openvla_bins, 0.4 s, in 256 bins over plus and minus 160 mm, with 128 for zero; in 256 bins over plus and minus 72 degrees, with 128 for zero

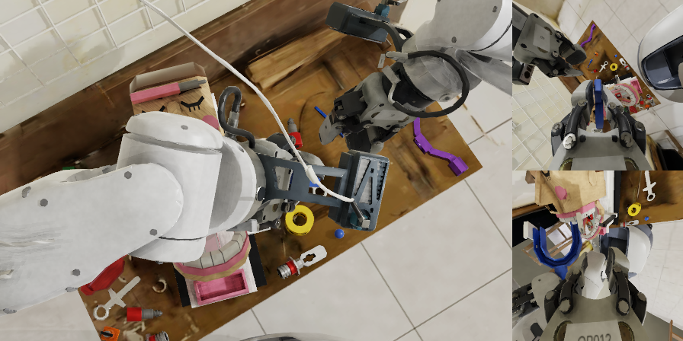R 95 -38 804, -53 41 74, 83 7 56, 33. L 48 10 727, 49 -1 87, -17 98 10, 13. Camera 1114, 0 -26 -97

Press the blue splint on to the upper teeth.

127 160 152 136 125 126 68 101 143 130 118 139 118 0
